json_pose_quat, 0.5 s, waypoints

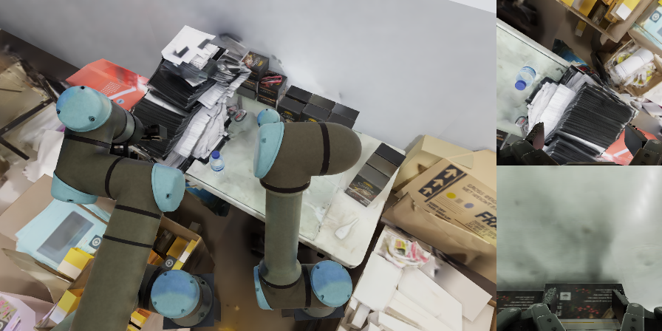R 657 -183 34, 47 -32 -82, 56 83 0, 63. L 370 279 409, 46 2 -89, -1 100 2, 87. Camera -103 23 1041, 50 -3 -86, -6 -100 0
{"right": {"position": [0.657, -0.183, 0.034], "rotation": [0.286, 0.276, 0.913, -0.088], "gripper": 0.063}, "left": {"position": [0.370, 0.279, 0.409], "rotation": [0.234, -0.001, 0.972, 0.008], "gripper": 0.087}}

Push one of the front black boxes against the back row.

{"right": {"position": [0.663, -0.186, 0.033], "rotation": [0.286, 0.273, 0.914, -0.087], "gripper": 0.064}}
